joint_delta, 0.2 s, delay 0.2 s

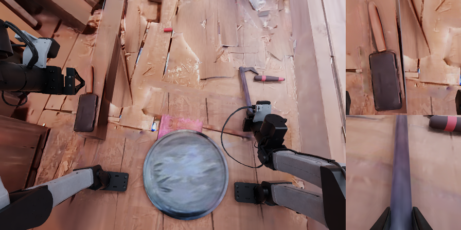R joints 6 84 11 41 4 -3, 323 -286 37, 84 2 -54, 8 -99 8, 20. L joints 13 77 99 -84 6 12, 275 354 311, 46 0 -89, -1 -100 0, 98. Camera 52 8 714, 33 6 -94, 8 -100 -3

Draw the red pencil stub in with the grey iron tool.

R600571584502537518493
